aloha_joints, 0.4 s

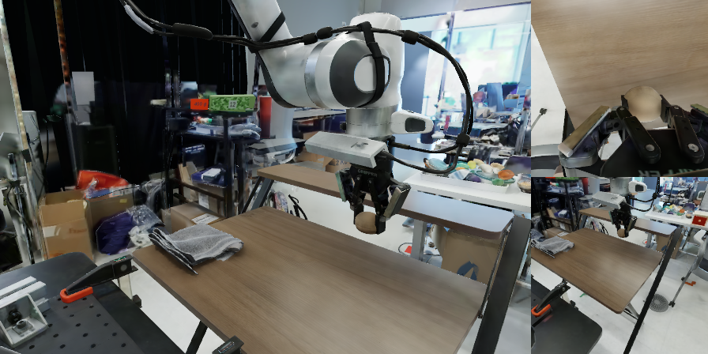R joints -5 46 -2 -92 2 144 1, 709 -78 131, 9 -1 -100, 14 99 0, 43. Camera 186 -344 373, 67 69 -27, 72 -70 0
[-0.079, 0.798, -0.038, -1.612, 0.035, 2.507, 0.010, 0.49]

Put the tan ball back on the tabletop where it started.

[-0.142, 0.728, -0.051, -1.799, 0.060, 2.573, -0.022, 0.04]
